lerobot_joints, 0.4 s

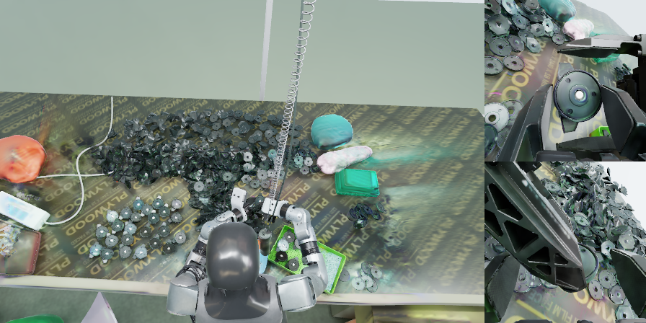R joints -34 -29 4 7 -7 -3 54, 356 -81 127, 55 75 -38, 81 -35 48, 78. L joints -43 7 -18 -1 -48 44 3, 351 -81 136, 61 -74 -27, -59 -65 48, 42. Camera -143 1 1114, 57 -2 -82, -2 -100 1
{"right_j1.pos": -34.3, "right_j2.pos": -28.6, "right_j3.pos": 3.9, "right_j4.pos": 6.7, "right_j5.pos": -6.7, "right_j6.pos": -2.6, "right_j7.pos": 54.4, "right_grip.pos": 95, "left_j1.pos": -42.8, "left_j2.pos": 7.2, "left_j3.pos": -17.8, "left_j4.pos": -1.0, "left_j5.pos": -47.6, "left_j6.pos": 44.0, "left_j7.pos": 3.0, "left_grip.pos": 52}

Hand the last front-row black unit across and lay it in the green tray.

{"right_j1.pos": -35.4, "right_j2.pos": -27.5, "right_j3.pos": 5.1, "right_j4.pos": 8.4, "right_j5.pos": -7.7, "right_j6.pos": -3.3, "right_j7.pos": 53.4, "right_grip.pos": 95, "left_j1.pos": -42.8, "left_j2.pos": 7.2, "left_j3.pos": -17.8, "left_j4.pos": -1.0, "left_j5.pos": -47.6, "left_j6.pos": 44.0, "left_j7.pos": 3.0, "left_grip.pos": 0}
